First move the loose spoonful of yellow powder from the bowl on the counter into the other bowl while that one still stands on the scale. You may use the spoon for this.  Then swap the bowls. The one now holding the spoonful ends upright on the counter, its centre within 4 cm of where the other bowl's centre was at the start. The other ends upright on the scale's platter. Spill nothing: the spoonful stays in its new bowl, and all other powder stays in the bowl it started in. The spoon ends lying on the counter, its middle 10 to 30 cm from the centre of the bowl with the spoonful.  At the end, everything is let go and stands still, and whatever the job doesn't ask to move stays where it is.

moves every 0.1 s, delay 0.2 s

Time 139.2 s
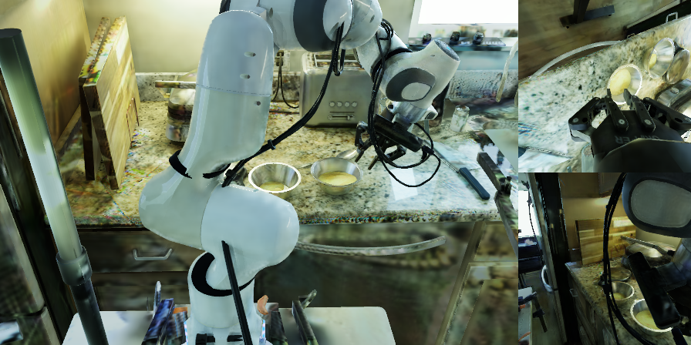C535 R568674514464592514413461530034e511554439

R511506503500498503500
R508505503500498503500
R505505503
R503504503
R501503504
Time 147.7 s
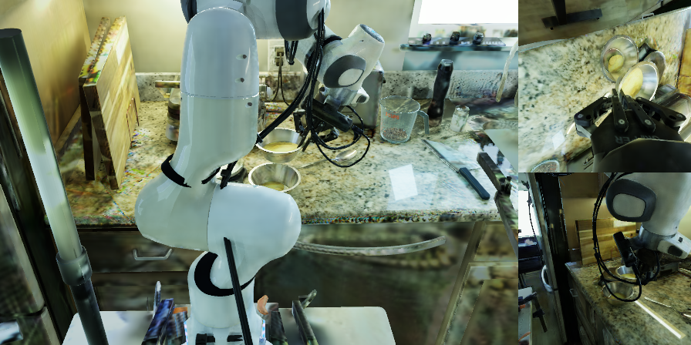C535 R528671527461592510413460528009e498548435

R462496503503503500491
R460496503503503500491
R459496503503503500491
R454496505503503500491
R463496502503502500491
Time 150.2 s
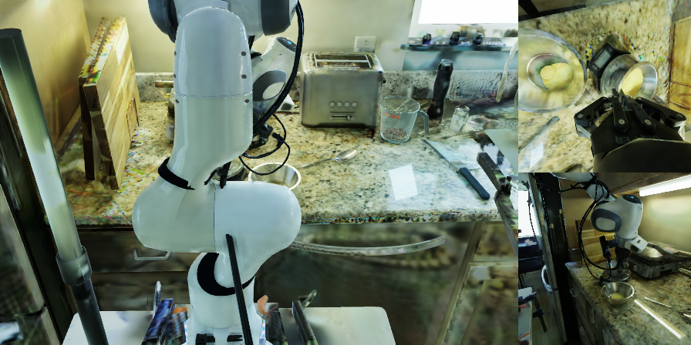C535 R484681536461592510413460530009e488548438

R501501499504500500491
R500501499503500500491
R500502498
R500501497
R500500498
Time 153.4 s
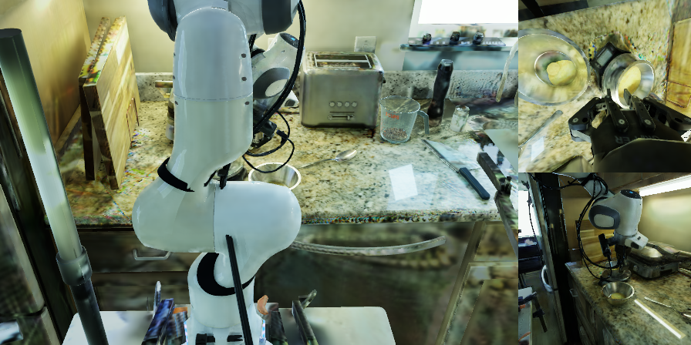C535 R487675535463592513412461528034e488546433

R519435479494502487500
R518436479494502486500
R511455484496502490500
R506474492497502495500
R501491497498502498500
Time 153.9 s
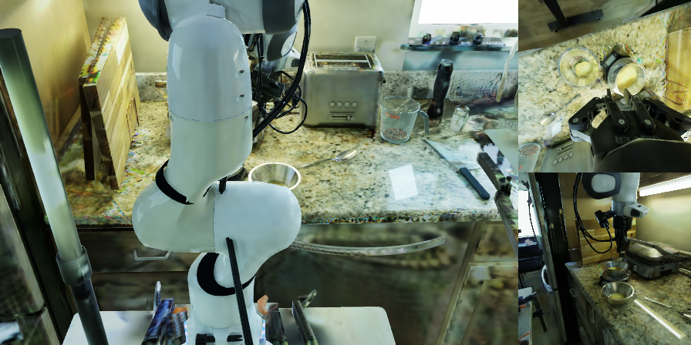C535 R495652529477597508407476529034e489540417

R500502500498502499500
R500505501498502499500
R500505502
R500503503
R499503503
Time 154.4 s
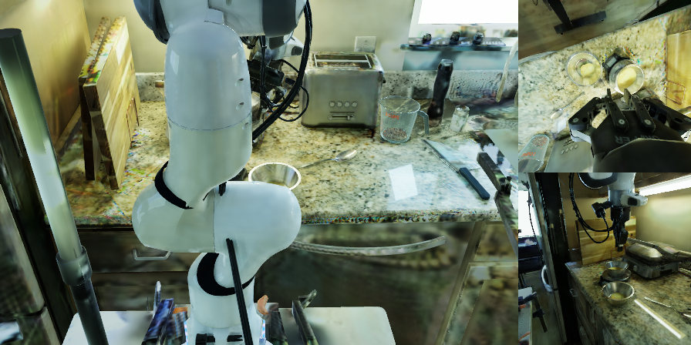C535 R496647527480598508407479530034e489539412

R499501504
R500500504
R501499504
R501498504
R501499503
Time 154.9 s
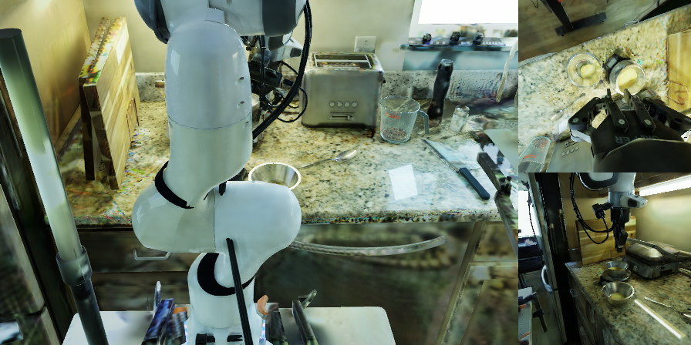C535 R496648527480598506407479531034e489539413

hold
hold
hold
hold
hold
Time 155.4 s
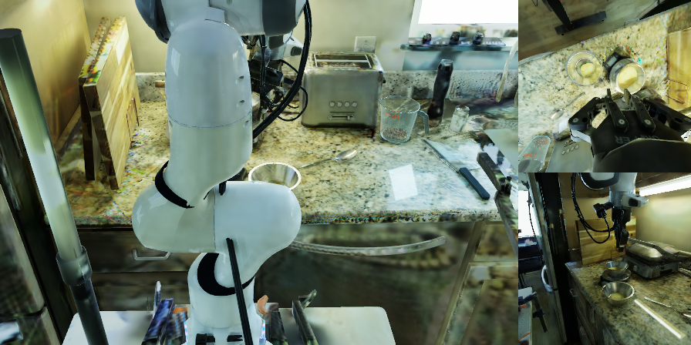C535 R496648528481598507407479531034e489539414

hold
hold
hold
hold
hold
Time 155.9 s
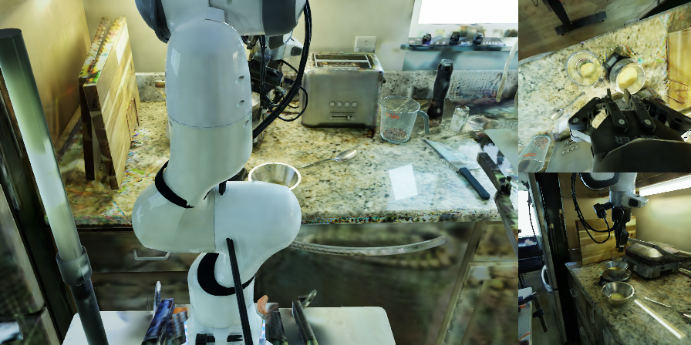C535 R496648528481598507407479531034e489539414

hold
hold
hold
hold
hold
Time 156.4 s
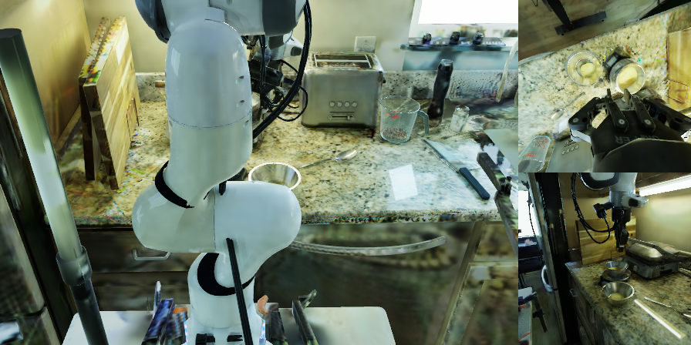C535 R496648528481598507407479531034e489539414

done
